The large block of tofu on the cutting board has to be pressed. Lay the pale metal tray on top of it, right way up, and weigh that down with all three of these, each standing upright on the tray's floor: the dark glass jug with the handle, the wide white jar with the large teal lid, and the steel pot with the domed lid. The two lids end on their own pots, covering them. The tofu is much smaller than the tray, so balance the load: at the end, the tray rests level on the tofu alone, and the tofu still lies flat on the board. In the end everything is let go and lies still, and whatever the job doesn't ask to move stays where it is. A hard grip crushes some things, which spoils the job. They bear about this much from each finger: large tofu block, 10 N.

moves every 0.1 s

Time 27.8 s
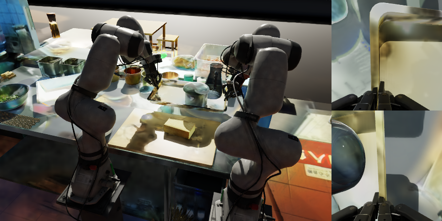C533 R587695572467594510591534476005e587580461 L485694608530595490591468475006e449583505

R479493429498506498495 L485494451500506499495
R479494429498506498495 L485494451500506499495
R479493429498506498495 L485493451500506499495
R479491430499506498495 L486492452501506498495
R480491430499506498495 L486491452501506498495
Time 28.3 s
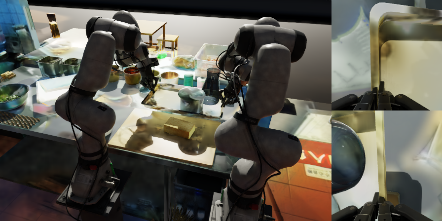C533 R578696554468594511589534470005e582568449 L478695595529595488590469470006e446574499

R480490430499506498495 L487491452501506498495
R480490430499506498495 L487491452501506498495
R480490431499506498495 L488491453501506498495
R480491431500506497495 L488491453501507498495
R481491432500506497495 L489491454502507498495
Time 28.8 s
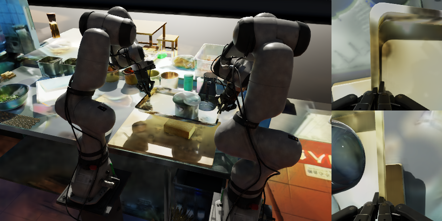C533 R570695537468594512587534465006e577560438 L472695584528595485588468465006e443568492

R481491432500506497494 L489491454502506498495
R481491432500506497494 L489491453502506498495
R482491433500506497494 L490491454502506498495
R482491433500506497494 L490490454502506498495
R482491434500506497494 L491490454502506497495
